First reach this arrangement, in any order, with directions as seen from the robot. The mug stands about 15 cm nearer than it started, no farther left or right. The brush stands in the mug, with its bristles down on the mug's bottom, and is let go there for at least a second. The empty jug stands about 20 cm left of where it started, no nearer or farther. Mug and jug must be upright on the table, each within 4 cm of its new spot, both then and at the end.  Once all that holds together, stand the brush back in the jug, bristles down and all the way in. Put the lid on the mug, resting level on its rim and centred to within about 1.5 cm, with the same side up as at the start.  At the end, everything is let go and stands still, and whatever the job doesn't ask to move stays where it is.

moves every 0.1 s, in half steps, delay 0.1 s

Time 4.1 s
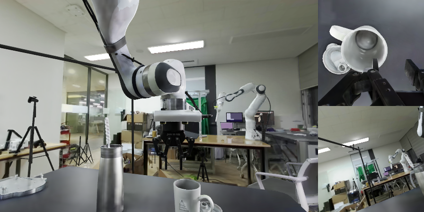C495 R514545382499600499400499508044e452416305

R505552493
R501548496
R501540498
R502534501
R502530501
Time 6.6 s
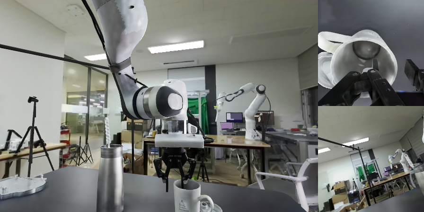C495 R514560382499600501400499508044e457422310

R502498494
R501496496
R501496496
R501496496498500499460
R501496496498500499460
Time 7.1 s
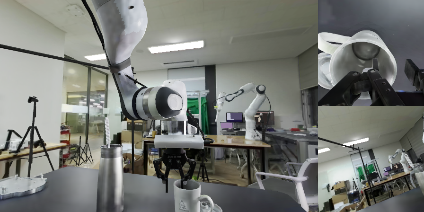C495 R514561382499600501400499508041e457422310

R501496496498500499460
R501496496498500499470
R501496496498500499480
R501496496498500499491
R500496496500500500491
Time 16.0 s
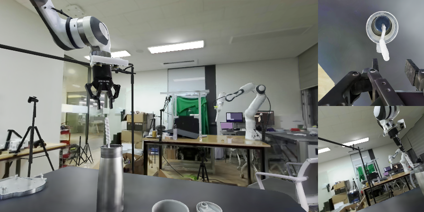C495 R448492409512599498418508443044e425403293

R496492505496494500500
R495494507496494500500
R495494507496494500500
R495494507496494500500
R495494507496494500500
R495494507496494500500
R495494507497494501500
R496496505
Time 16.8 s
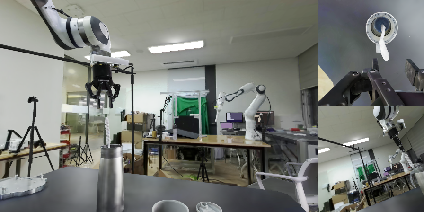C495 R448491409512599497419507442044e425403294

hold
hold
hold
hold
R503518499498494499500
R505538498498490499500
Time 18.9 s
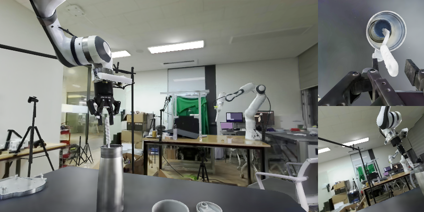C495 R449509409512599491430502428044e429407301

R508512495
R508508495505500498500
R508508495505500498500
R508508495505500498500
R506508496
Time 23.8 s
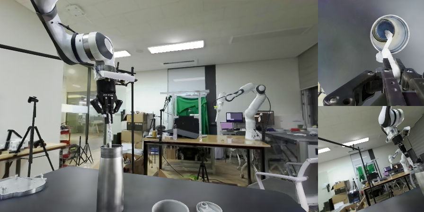C495 R454503408509600497428504430013e428404296

R519366494507494522490
R505354498503492516490
R497348503501492513490
R491344507500492511490
R490344509499492508490
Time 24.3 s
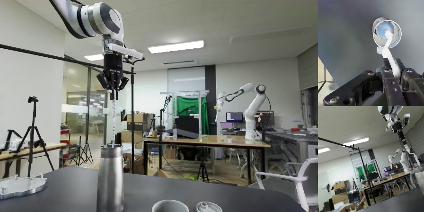C495 R457477406503600501428503431013e426402290

R492344510499492508490
R493344512498492510490
R497348508498492510490
R504352508498492510490
R524394492498492510490
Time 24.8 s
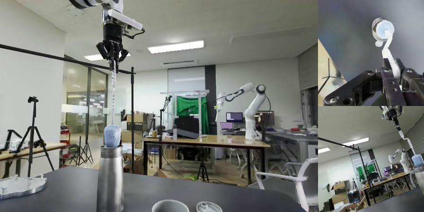C495 R457448404503600501427503431013e426402289

R545434476498490510490
R552470470497490508490
R558496458497490508490
R556506446499492508490
R546508445499492508490
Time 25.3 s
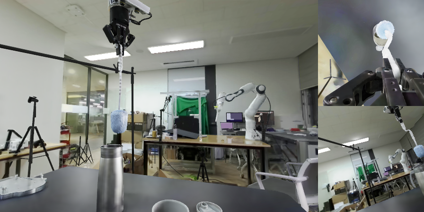C495 R467440398503600500428502431013e427402289

R545512436501492509490
R546514432502492507490
R540516438502492507490
R544518438504492506490
R548520439504490506490
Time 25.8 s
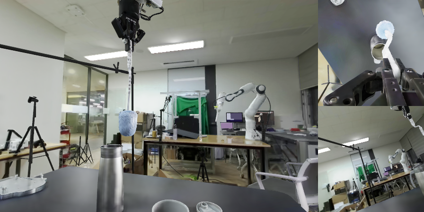C495 R479442384502600498427500431013e426400282

R544518446504490506490
R547518443504492506490
R549518441507492505490
R543518448507492505490
R546518445507492505490
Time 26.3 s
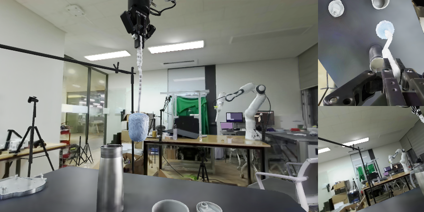C495 R489444373502600497427500431013e424399277

R549518443507492505490
R544516450507490505490
R547518447507490505490
R550520446505492504490
R546518451505492504490
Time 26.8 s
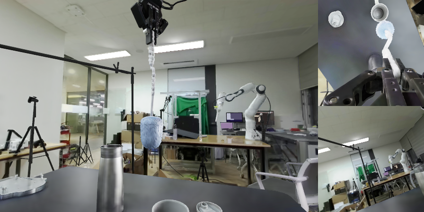C495 R498447362501600498428499431013e423399273

R544534455505492504490
R543550458506492502490
R537558464506492502490
R524570475506492502490
R513570488504490501490
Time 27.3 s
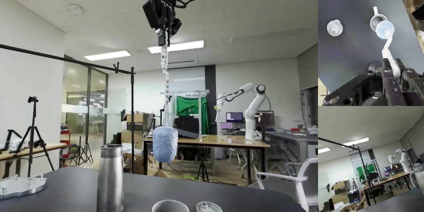C495 R507455353500600498427499431013e422398270

R503566497504490501490
R499556502504492501490
R499546502504492501490
R499528502504492500490
R499520502504492500490
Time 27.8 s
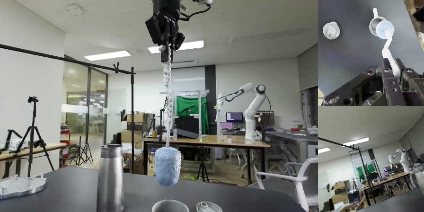C495 R507466352500600498428498431013e422398269

R501516503504492500490
R501516503504492500490
R502518505504492500490
R502520505504492501490
R502520505504492501490
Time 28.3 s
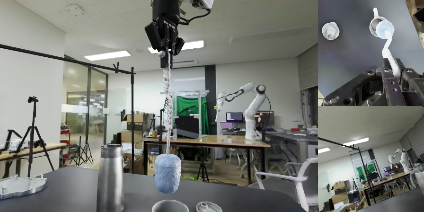C495 R507470352500600498428499431013e421398269

R502516505504492501490
R502510505504492501490
R504504506504492500490
R504500506504492500490
R504498506504492500490
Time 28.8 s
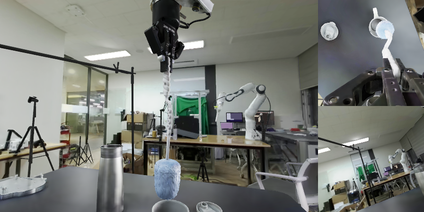C495 R507471352500600498428499431013e421398269

R502498505504492501490
R502498505504492501490
R502500505504492501490
R502500505504492501490
R502500505504494501490
R502498505504494501490
R502498505504494501490
R502498505504494501490
R502498505504494501490
R497522508501496496490
R492544510499500491490
R491572507499500491490
R490590505496502492490
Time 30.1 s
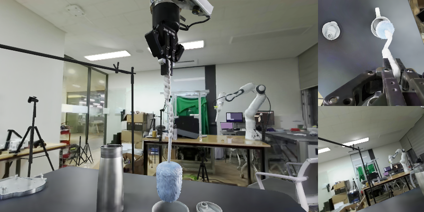C495 R507476353502600499429501430013e421398269

R492570499498502495490
R495572502496504494490
R498576506496502494490
R499566508496502494490
R497574520491502495490
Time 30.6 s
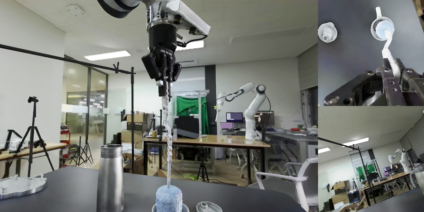C495 R506490352503600499429501430013e422398270

R495578532485502494490
R494574538485502494490
R492574557477502492490
R490570569472502490490
R493556572472502490490
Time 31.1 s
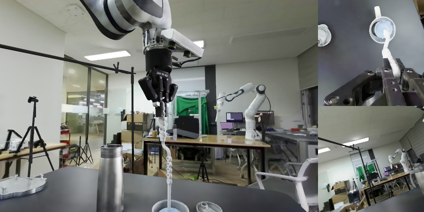C495 R503503357506599489429497430013e426399276

R495546577471502491490
R500536570471504491490
R502528563473504492490
R505522555477504494490
R506514543482504496490
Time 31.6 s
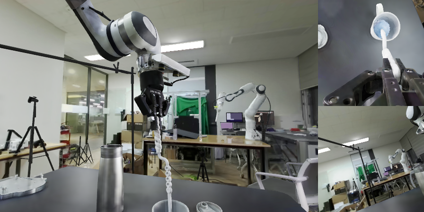C495 R500511367511596476429490430013e433402287

R506510536484504496490
R506508530484504496490
R504508529485504494490
R502508530485504494490
R502508530485504494490
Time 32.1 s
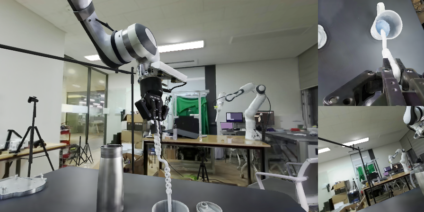C495 R500513371512594469429487431013e437405294

R502510529485504494490
R503508527487504495490
R505506521491504497490
R505504517492504497490
R506502513493504495490
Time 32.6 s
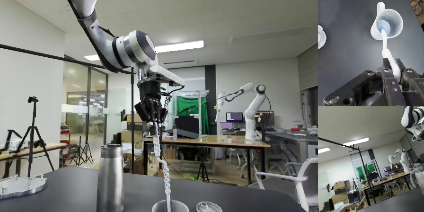C495 R499514374512593466429485432013e439407297

R505500510493504495490
R503500510493502495490
R503500510494502498490
R503500510494502498490
R503500510494502498490
R503500510494502498490
R503500510494502498490
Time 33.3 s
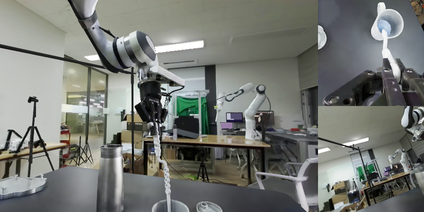C495 R500514374513593466428485432013e439407298

R503500510495502496490
R504500508
R503500503
hold
R503498499
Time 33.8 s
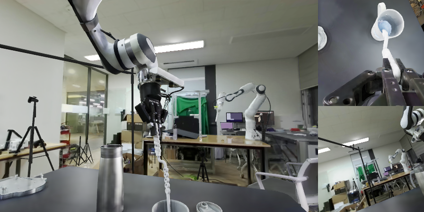C495 R500515375513592464428484433013e440408300

R503496499
R503496499
R501498498
R501498496
hold
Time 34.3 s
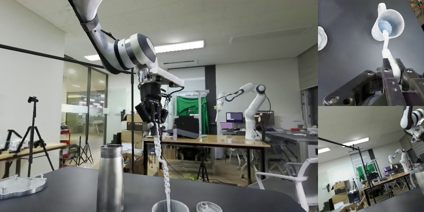C495 R500514375513592464428484433013e440408300

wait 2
R501498498498502499532
R501498498498502499532
R501498498500500500531
R500500500500500500520
R499500502500500500511
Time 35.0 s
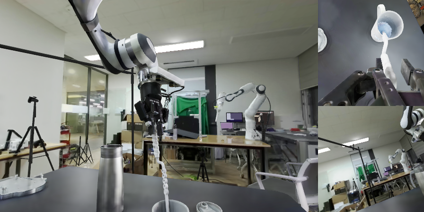C495 R500514375514592463427484433043e440408300

hold
hold
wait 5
R495476509
R491452518
R475422538504500501500
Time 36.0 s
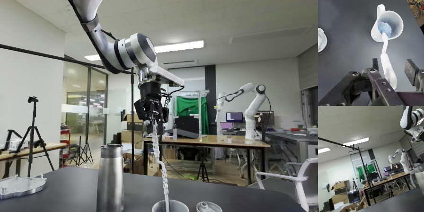C495 R500512376514592463427484433045e440408300

R458402551508500503500
R420432554516500508500
R388470550525500513500
R367512538529500515500
R359540529533500514500
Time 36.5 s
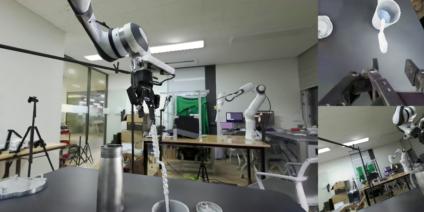C495 R487502387511595470429487431044e436407299

R358554520535500515500
R358558514536500513500
R362554509536502513500
R368550507536502513500
R391540500530502511500
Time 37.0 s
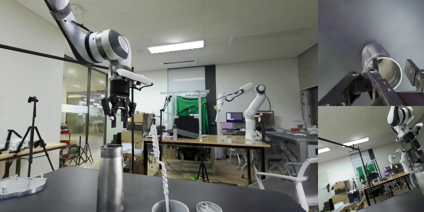C495 R462512395503599489431494428044e430404294

R416530497527504508500
R452516491519504505500
R477506487514504503500
R492498486510504502500
R496496488508504501500
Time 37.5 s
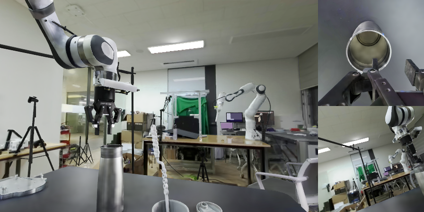C495 R451516396500600497431498428044e427402291

R498496489508504501500
R498498489508504503500
R496498488508504503500
R498498489508504503500
R498498489508504501500
R498498489508504501500
R498498489508504501500
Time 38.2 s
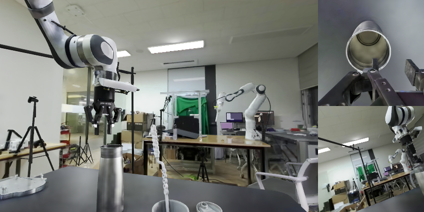C495 R451516396500600497431498428044e426402291

R498498489506504502500
R498496489506502502500
R498496489506502502500
R498516489506502502500
R498536489506502502500
R500556489506502502500
R499566491506502502500
R500556494506502500500
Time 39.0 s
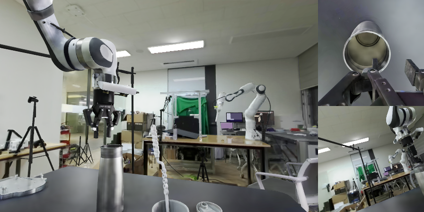C495 R451523395499600497431498428044e427403292

R504550495506502500500
R506542496507502498500
R506538496505502498500
R507534494505502498500
R508530495505502498500
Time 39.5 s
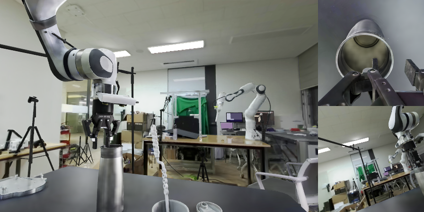C495 R450530395498600498430497428044e429404296

R508526495505502498500
R509524493505502498500
R509524493506502496500
R509522493506502496500
R509518493506502496500
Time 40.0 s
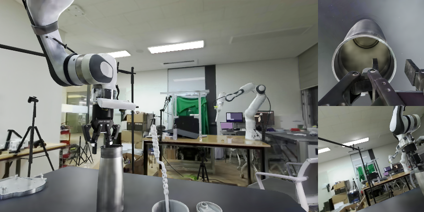C495 R450533395498600498430497428044e430405297

R509512493
R509506493
R509504493
R509504493
R509504493
R509504493
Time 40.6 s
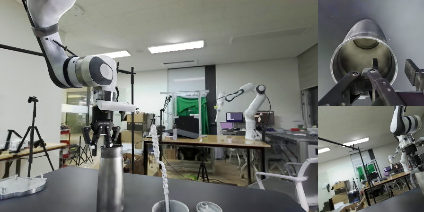C495 R450535395498600499430498429044e431405298

R508502490
R507498492
R505494493
R504492495
R502492494
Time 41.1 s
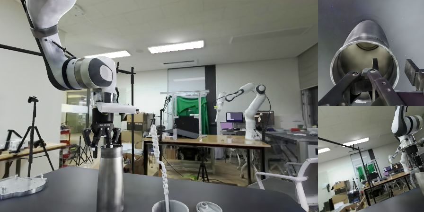C495 R451536395499600500430500429044e431405298

R502492494
R502492494
R501492496
R501494496
R501494496
R501496496
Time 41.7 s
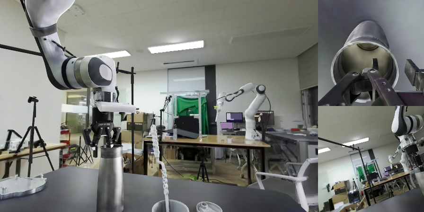C495 R451535395500600500430500429044e430405297

R501498496
R501498498
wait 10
R498500499499500502460
R500500500499500502460
R500500500500500500460
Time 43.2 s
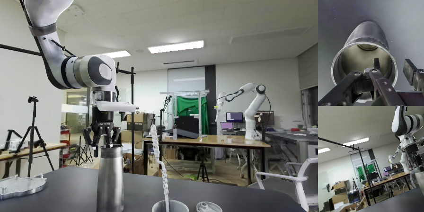C495 R451535394500600501430500429030e430405297

R498500499500500500470
R498500499499500502481
R498500499499500502491
R500500500499500502494
R500500500499500502494
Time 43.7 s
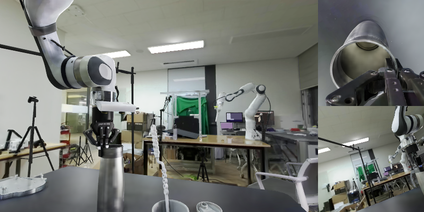C495 R451535394500600501430500429007e430404296

R500500500499500502494
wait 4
R500470500
R498440499
R479408509
R462378522
R434394540
R412422548
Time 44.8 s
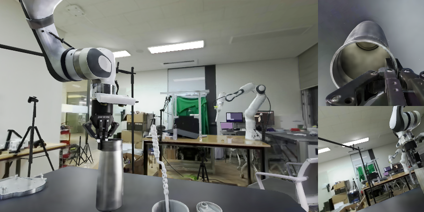C495 R449524394500600499429500429007e427403293

R398456552
R418478542
R424486544
R426490550
R416490559
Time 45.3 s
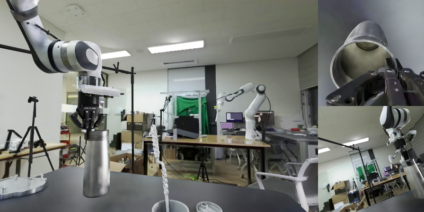C495 R432521400500600501430500429007e424403293

R429490553
R426490556
R426490556
R420490562
R433488554
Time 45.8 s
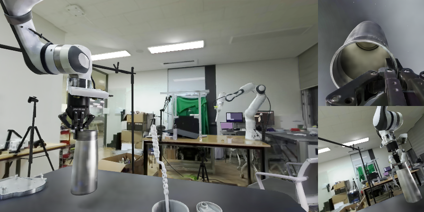C495 R418521406499600501430499429007e423405298

R433500554
R433512554
R436518553
R451530546
R466534541
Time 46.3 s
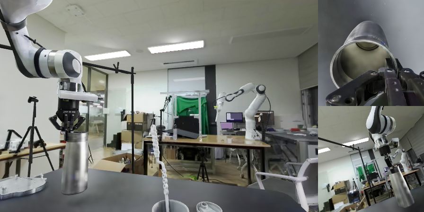C495 R408525410499600500430499429007e423407303

R482536536
R489530534
R492522533
R493514531
R493510530
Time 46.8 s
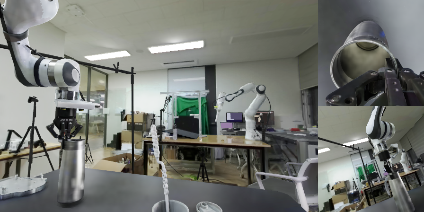C495 R406532411498600498430498429007e424410309

R493508530
R494508528
R494510528
R494506528
R495504526
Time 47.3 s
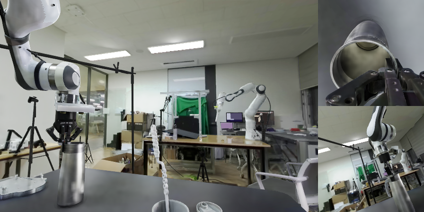C495 R406534412499600498430498429007e425411310

R495502524
R495502524
R495502524
R495502524
R495502524
R496502522
R498502516
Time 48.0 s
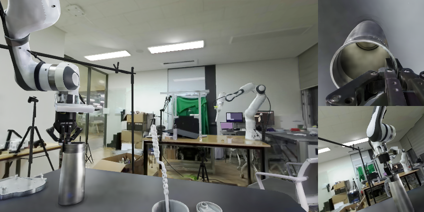C495 R406535414499600500430499429007e425411311

R500500511
R500500506
hold
hold
hold
R501500503501500498538
